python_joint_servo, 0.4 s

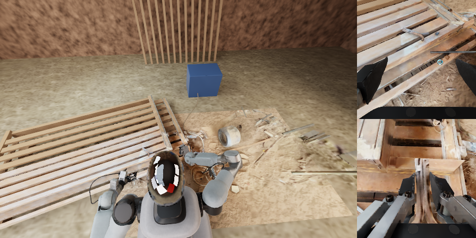R joints 5 48 -78 96 94 -3 39, 551 -100 262, 66 21 -72, 31 -95 0, 20. L joints 122 -65 -70 -136 -34 26 24, 302 327 436, 78 -23 -58, -28 -96 0, 92. Camera -100 -35 1562, 63 -4 -77, -7 -100 -1
right.servo_j([0.089, 0.841, -1.368, 1.679, 1.635, -0.046, 0.689])
right.gripper.move(0.020)
left.servo_j([2.121, -1.131, -1.225, -2.372, -0.593, 0.454, 0.426])
left.gripper.move(0.092)

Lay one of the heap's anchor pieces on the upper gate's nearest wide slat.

right.servo_j([0.146, 0.957, -1.317, 1.660, 1.708, -0.127, 0.752])
right.gripper.move(0.000)
